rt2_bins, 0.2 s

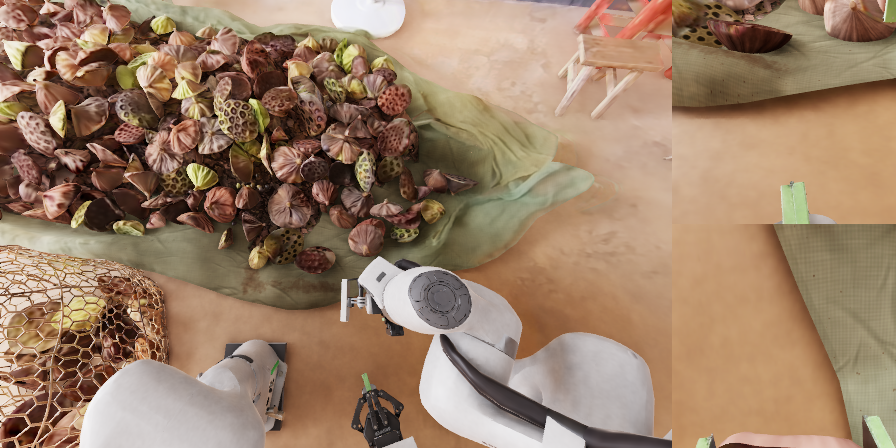R 176 -50 141, 0 -1 -100, 100 5 0, 80. L -8 2 103, 87 28 -40, 31 -95 0, 0. Camera 172 76 779, 32 0 -95, 0 -100 0

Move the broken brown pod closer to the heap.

0 112 144 123 127 129 149 140 128 128 128 128 128 128 254
